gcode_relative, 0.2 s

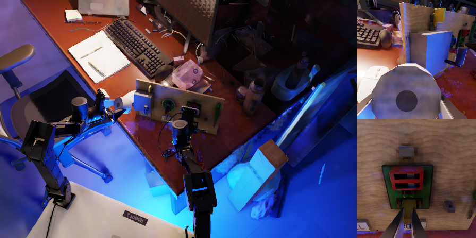R 500 -65 104, 91 9 -39, 9 -100 0, 12. L 435 250 111, 77 -59 -24, -55 -81 22, 71. Camera -153 -269 1244, 47 19 -86, 37 -93 0

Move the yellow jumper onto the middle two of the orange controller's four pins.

T1 G91 G1 X0.0 Y1.2 Z0.2 A0.0 B0.0 C0.5 S22.6
T2 G91 G1 X0.0 Y0.0 Z0.0 A0.0 B0.0 C0.0 S29.8
